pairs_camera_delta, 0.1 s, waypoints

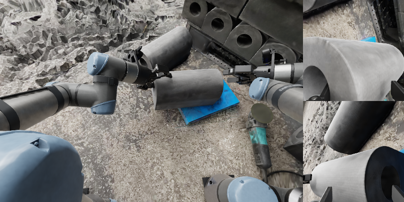R 320 -107 699, -81 -5 59, 56 25 79, 87. L 56 -86 705, 75 10 66, 63 -43 -65, 88. Camera 755, 4 -45 -89

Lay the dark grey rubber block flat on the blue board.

R: position x=-5 y=-1 z=+2 rotation rx=-1.5 ry=-0.7 rz=+0.8 grip=+1 | L: position x=-2 y=+3 z=+1 rotation rx=+0.3 ry=+0.4 rz=-0.1 grip=+1
